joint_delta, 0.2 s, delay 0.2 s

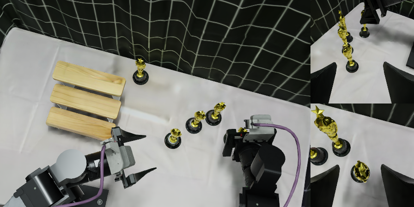R joints 1 40 19 -9 -11 -6, 258 -198 106, 84 20 -50, 23 -97 -1, 68. L joints -42 20 24 -15 18 3, 142 34 212, 49 -86 -18, -87 -49 0, 76. Camera 55 -5 1057, 24 5 -97, 21 -98 0

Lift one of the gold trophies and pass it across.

R500502500500506501499 L500500500500500500499
